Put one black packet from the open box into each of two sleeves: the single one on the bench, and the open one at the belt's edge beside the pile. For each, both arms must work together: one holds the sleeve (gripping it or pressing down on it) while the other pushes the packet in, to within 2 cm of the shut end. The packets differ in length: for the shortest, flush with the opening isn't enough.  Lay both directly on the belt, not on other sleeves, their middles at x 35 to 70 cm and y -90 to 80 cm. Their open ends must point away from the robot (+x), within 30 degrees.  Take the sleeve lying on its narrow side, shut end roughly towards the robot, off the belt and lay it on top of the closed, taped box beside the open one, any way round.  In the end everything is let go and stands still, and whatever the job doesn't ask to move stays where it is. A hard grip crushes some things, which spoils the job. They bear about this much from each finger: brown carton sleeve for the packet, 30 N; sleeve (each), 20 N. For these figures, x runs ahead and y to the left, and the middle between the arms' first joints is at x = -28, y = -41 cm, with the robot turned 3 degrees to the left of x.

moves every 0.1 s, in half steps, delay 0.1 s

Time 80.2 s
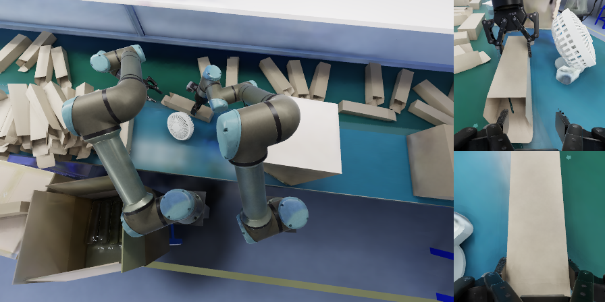C570 R459739398464593500540515590069 L406728412573560468460501408060

R486430543500528500500 L427424532518500541500
R474456574500548500500 L442440525513500533500
R470480591500556500500 L452450520510500525500
R463502604500564500500 L475472510505500514500
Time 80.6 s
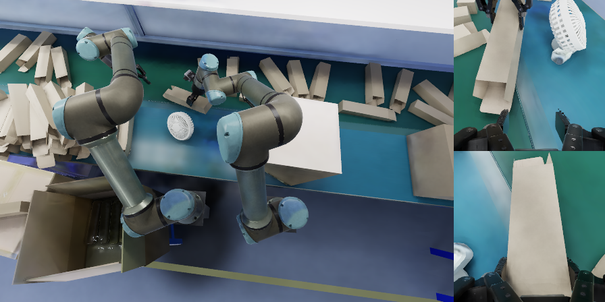C570 R456729408464593508557515580069 L394716418556579475460499408060

R465504603500566500500 L488484505505500506500
R465504601500566500500 L498494500
R465504603500566500500 L498496500
R468504593500558500500 L498496500
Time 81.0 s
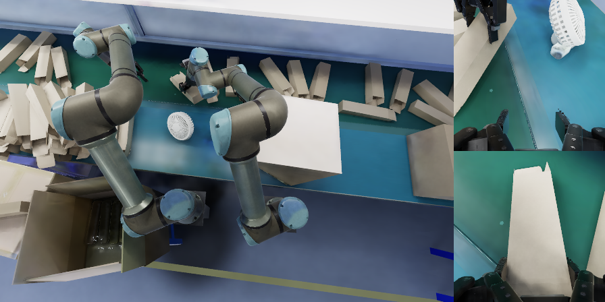C570 R450729427471593522585515550069 L392714419553582476460499408060

R471506583500554500500
R479520560500540500500
R484534548500532500500
R492548525498516498500
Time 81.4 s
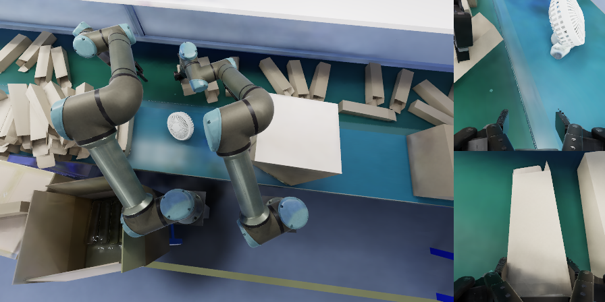C570 R445730441479593530597515521069 L392713419553582477460500408060

R495554514500510500500
R498556502
R500556500
R500536498
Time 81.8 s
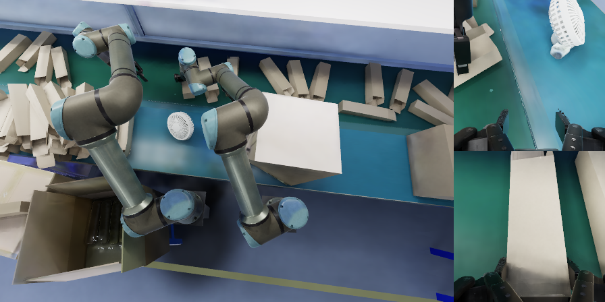C570 R444738444481593532598515515069 L392713419553582477460500408060

R500518498
hold
hold
hold
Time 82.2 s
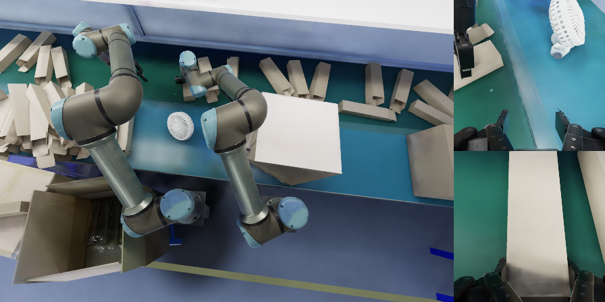C570 R444742444481593532598515515069 L392713419553582477460500408060

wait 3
R500500500500500500519
R500500500500500500519
R505480494500500500519
R509460487500500500506
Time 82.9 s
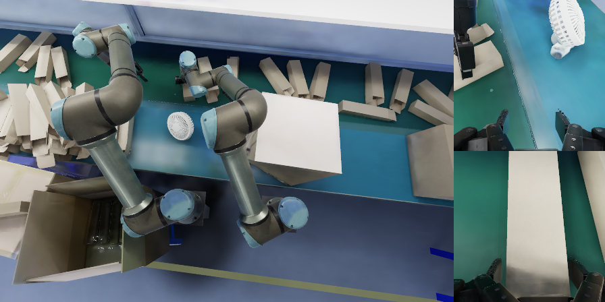C570 R444743444481593531598515515085 L392713419553582477460500408060

R514432477
R516420475
R518416474
R518420476
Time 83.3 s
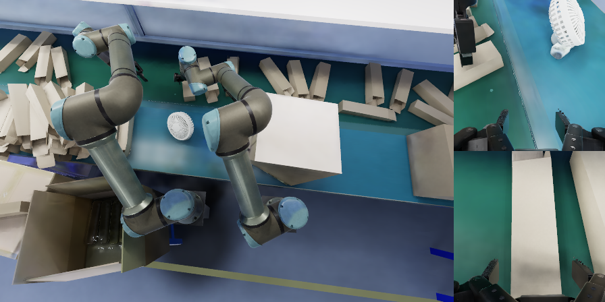C570 R446732439481593531598515515088 L392713419553582477460500408060

R514434481
R513444483
R507468491
R506484495
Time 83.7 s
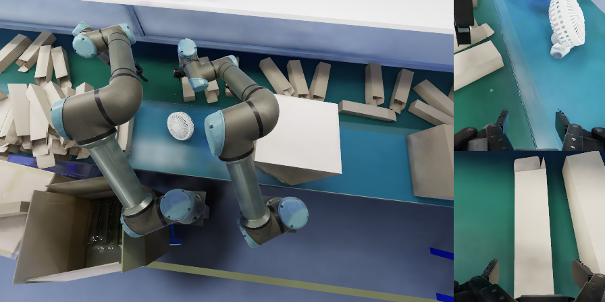C570 R448721436481593531598515515088 L392713419553582477460500408060

hold
hold
R500496502
R500496502
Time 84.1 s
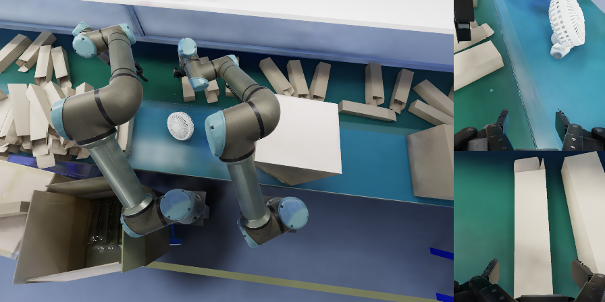C570 R449720435481593531598515515088 L392713419553582477460500408060

hold
hold
hold
hold
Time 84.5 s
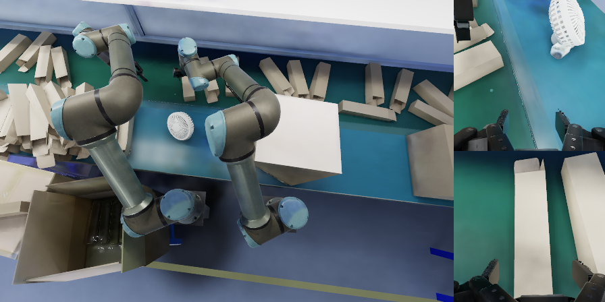C570 R449720436481593531598515515088 L392713419553582477460500408060

hold
hold
hold
hold
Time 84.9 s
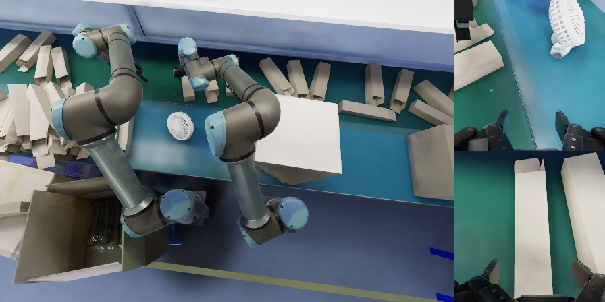C570 R449720436481593531598515515088 L392713419553582477460500408060

hold
hold
hold
hold
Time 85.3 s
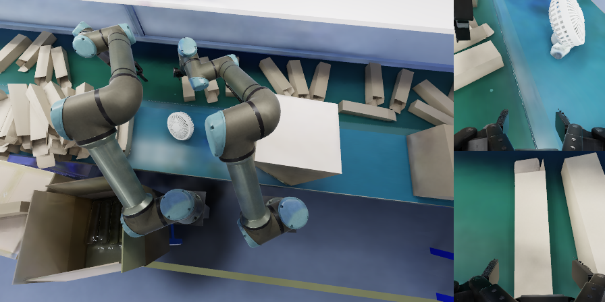C570 R449719436481593531598515515088 L392713419553582477460500408060

done
